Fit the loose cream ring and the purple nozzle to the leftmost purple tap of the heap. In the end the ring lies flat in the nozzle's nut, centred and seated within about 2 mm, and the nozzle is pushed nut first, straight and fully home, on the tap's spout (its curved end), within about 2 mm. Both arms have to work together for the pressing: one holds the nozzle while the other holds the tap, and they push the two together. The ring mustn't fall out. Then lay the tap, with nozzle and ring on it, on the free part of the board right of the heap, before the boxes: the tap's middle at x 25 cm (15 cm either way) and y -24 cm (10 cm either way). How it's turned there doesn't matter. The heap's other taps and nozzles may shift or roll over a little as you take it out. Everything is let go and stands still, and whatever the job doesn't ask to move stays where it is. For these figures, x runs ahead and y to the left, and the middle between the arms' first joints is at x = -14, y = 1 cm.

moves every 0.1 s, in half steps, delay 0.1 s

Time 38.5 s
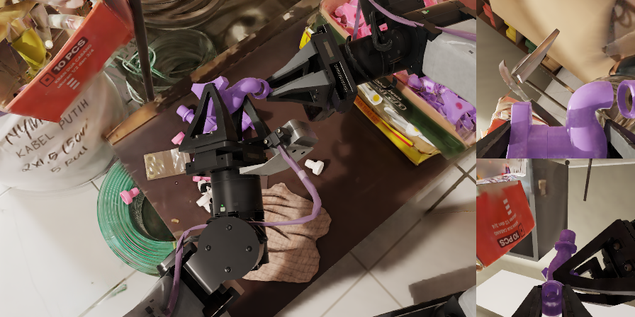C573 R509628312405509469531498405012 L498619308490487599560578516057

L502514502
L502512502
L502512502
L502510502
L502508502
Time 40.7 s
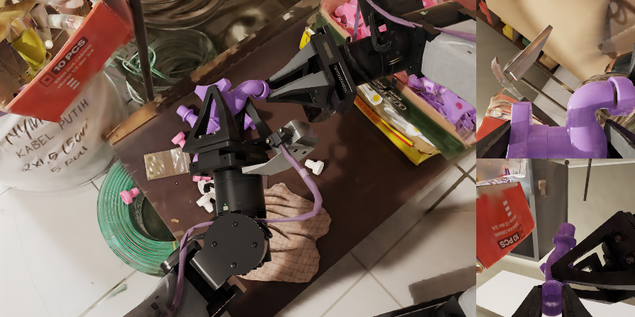C573 R509628312405509469531497405012 L499622308490489599561578515057

R496490499 L504504501
R496488501 L504506501
R496488501 L504506501
R496490501 L504506501
R496494499 L504506501
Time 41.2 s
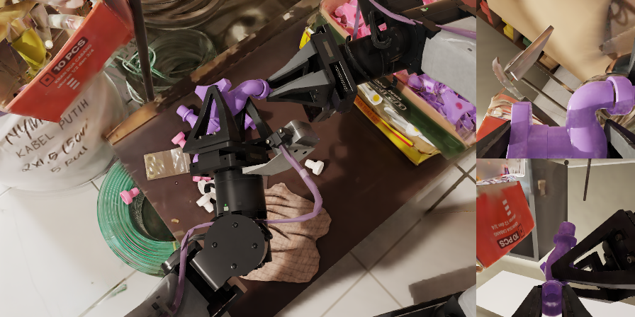C573 R509628312405509469531498405012 L499622308490488599561578515057

L502504500
L502504500
L502504500
L502504500
L502504500
L502504500
L502504500
L502504500
L502504500
L502504500
R498498500500500500523
R498498500500500500523
R500498500500500500518
R505500505 L496488498505498495490
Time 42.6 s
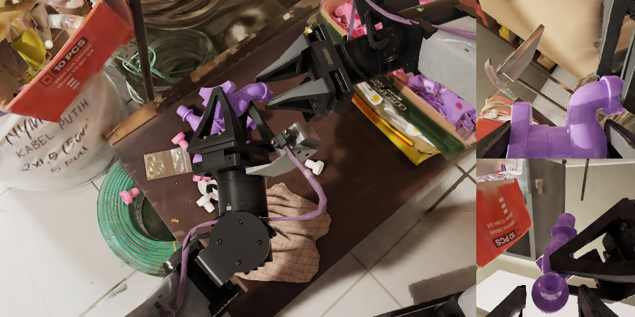C573 R508627311406508467533499406034 L501625309492492599556582511057

R509502507 L490478497507498491490
R507504505 L490476497507498491490
R521502509498508498500 L490476497507498491490
R536500515500512498500 L490478497507498491490
R557490529504520499500 L490482497505498493490
